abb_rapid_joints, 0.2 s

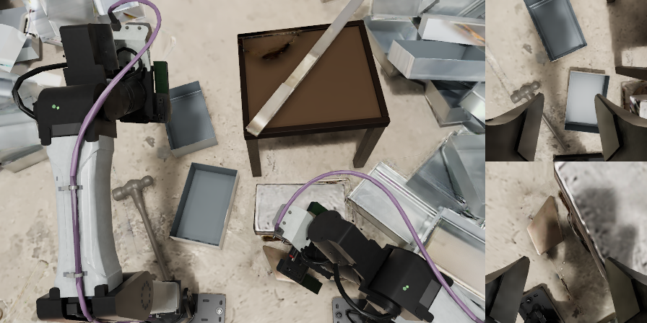R joints 54 42 43 -50 -2 -9, 120 -58 165, 37 55 -75, 88 -47 8, 87. L joints 5 88 110 -71 6 7, 348 233 341, 67 -5 -74, -8 -100 -1, 58. Camera -9 -3 884, 40 10 -91, 4 -99 -10
T_ROB_R: MoveAbsJ [54.1,41.7,42.8,-49.8,-1.6,-9.1], vmax, fine, tool0;
T_ROB_R: g_MoveTo 87.0;
T_ROB_L: MoveAbsJ [4.9,87.6,110.0,-70.5,6.1,7.1], vmax, fine, tool0;
T_ROB_L: g_MoveTo 58.3;

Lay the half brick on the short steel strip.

T_ROB_R: MoveAbsJ [63.4,41.5,38.2,-40.3,1.6,-9.1], vmax, fine, tool0;
T_ROB_L: MoveAbsJ [5.0,87.8,110.2,-72.0,6.8,7.3], vmax, fine, tool0;
T_ROB_L: g_MoveTo 58.2;
